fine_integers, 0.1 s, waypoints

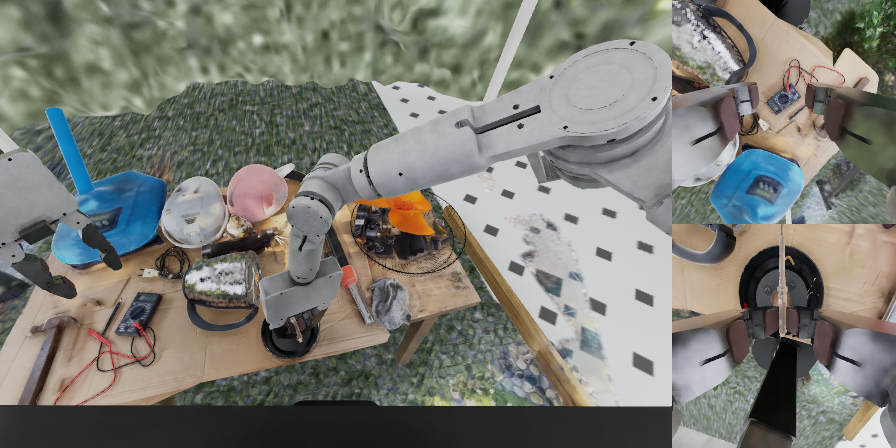R 337 99 773, 1 14 -99, 40 -91 -12, 18. L 391 545 946, -14 -16 -98, -72 69 -1, 83. Base. Head 0 50. Camera 62 -2 1522, 64 0 -76, 0 -100 0
33736,9930,77284,-29477,-6067,-553,1834,39059,54524,94617,11577,-27113,1314,8289,0,0,0,2,8727

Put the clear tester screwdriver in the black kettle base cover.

32797,10843,76617,-29561,-5492,-645,1778,38994,54585,94616,11358,-27158,1238,8249,1,-4,-8,52,8737
